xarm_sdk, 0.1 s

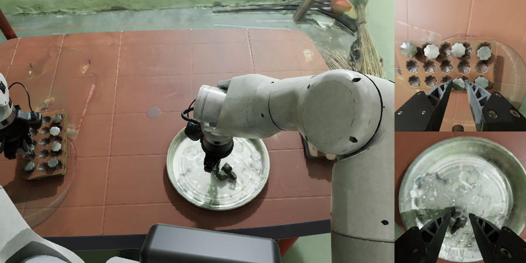R 406 4 47, 0 0 -100, 98 -20 0, 39. L 366 517 65, 0 0 -100, -95 -32 0, 25. Camera 5 2 856, 51 7 -85, 14 -99 0
right.set_servo_cartesian([405.7, 3.5, 46.6, 179.9, -0.1, 78.6])
right.set_gripper_position(405)
left.set_servo_cartesian([366.2, 516.6, 64.7, 179.8, 0.0, -71.3])
left.set_gripper_position(260)

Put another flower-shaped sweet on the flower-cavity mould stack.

right.set_servo_cartesian([404.5, 2.3, 27.8, 179.9, 0.1, 78.7])
right.set_gripper_position(410)
left.set_servo_cartesian([367.0, 516.7, 57.2, 180.0, 0.0, -71.3])
left.set_gripper_position(0)
